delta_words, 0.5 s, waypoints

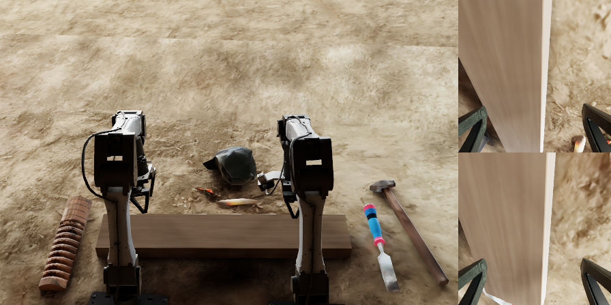R 182 1176 1137, 1 94 -34, 2 34 94, 98. L -237 1164 1147, 17 93 -32, 1 32 95, 98. Camera 1266, 0 65 76, 100 0 0

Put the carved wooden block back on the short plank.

R right 3 up 3 near 7 tipnear 1 L left 28 down 4 near 6 tipnear 1 cw 3 tipleft 9
